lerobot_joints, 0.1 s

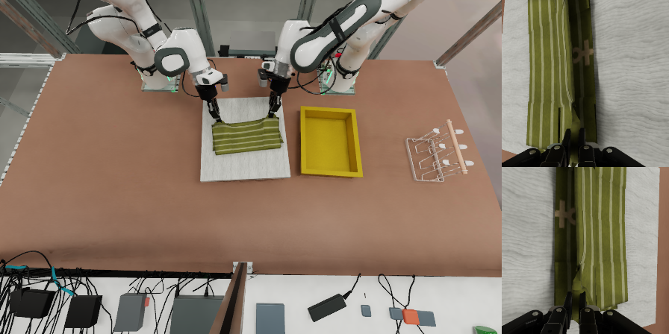R joints 23 0 21 -146 -72 170 12, 361 -123 169, 48 25 -84, 85 11 51, 12. L joints 43 23 -97 -145 83 142 -32, 324 111 169, 49 -19 -85, -87 -7 -48, 12. Camera 839 25 936, -32 0 -95, -1 100 0
{"right_j1.pos": 23.0, "right_j2.pos": 0.0, "right_j3.pos": 21.4, "right_j4.pos": -145.7, "right_j5.pos": -71.6, "right_j6.pos": 169.9, "right_j7.pos": 11.6, "right_grip.pos": 13, "left_j1.pos": 42.6, "left_j2.pos": 22.8, "left_j3.pos": -96.7, "left_j4.pos": -145.0, "left_j5.pos": 82.5, "left_j6.pos": 141.9, "left_j7.pos": -32.1, "left_grip.pos": 13}

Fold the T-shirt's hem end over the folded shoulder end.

{"right_j1.pos": 22.6, "right_j2.pos": 0.5, "right_j3.pos": 21.2, "right_j4.pos": -145.5, "right_j5.pos": -71.4, "right_j6.pos": 171.5, "right_j7.pos": 11.9, "right_grip.pos": 35, "left_j1.pos": 38.9, "left_j2.pos": 20.3, "left_j3.pos": -93.4, "left_j4.pos": -143.5, "left_j5.pos": 82.8, "left_j6.pos": 142.5, "left_j7.pos": -34.0, "left_grip.pos": 35}
